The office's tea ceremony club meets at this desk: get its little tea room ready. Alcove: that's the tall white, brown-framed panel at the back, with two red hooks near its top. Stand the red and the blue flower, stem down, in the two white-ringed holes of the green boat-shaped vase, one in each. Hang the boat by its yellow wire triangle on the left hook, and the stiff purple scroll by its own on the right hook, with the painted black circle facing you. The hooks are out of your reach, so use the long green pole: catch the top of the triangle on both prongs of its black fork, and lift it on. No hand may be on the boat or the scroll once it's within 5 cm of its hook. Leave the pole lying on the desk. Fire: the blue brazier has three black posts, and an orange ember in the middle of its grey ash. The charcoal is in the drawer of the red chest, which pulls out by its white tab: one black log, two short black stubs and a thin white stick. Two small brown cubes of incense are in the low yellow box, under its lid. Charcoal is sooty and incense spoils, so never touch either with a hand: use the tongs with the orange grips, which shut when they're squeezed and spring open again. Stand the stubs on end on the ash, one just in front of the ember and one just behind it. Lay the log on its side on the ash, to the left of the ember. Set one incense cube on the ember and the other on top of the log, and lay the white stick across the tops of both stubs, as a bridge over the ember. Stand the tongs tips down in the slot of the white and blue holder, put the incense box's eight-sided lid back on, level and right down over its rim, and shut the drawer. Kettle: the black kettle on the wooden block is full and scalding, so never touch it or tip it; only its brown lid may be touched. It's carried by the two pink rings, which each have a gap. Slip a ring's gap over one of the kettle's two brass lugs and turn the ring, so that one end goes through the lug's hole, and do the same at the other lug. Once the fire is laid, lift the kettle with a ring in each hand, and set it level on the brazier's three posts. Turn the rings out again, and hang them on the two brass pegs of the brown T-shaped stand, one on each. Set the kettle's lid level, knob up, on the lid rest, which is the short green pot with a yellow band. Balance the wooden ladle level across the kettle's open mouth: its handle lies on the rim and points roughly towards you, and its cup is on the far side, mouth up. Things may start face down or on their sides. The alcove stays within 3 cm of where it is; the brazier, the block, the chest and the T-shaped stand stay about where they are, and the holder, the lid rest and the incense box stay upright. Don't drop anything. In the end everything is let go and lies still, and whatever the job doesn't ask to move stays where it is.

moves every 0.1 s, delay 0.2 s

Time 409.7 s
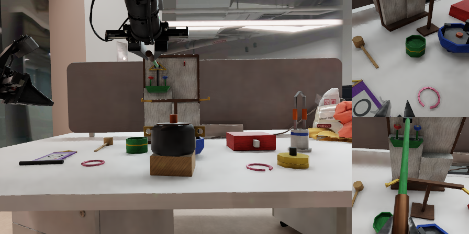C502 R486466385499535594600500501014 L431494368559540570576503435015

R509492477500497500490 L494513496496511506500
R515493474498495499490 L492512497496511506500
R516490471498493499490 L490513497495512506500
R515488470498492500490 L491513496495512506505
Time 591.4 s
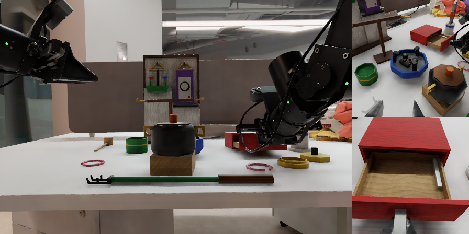C502 R553520381501550587600501499010 L461483353569526568570501429028

R502504498
R502502500
hold
hold
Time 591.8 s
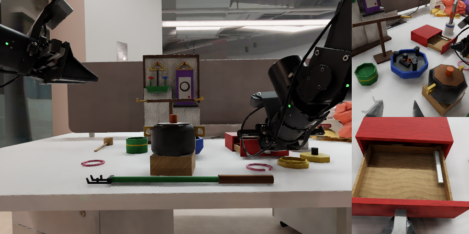C502 R553522379501553585600500499010 L461483353569526568570501429028

hold
R503500498
R504500496
R505500495
R506501495
R505501496
R504500498
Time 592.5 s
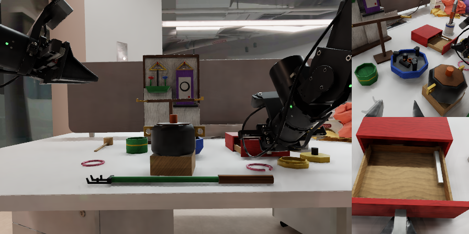C502 R554523378501553585600500499010 L461483353569526568570501429028

R503500498
R503500499
R503500499
R503500499
R503501499
hold
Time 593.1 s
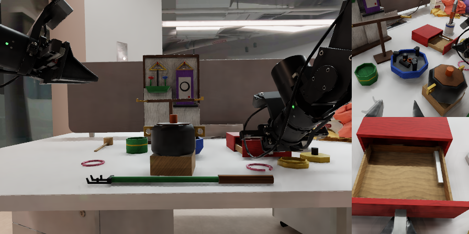C502 R554523378501553585600500498010 L461483353569526568570501429028

hold
R501500499500500500521
R500500499500500500521
R496499501500498501515
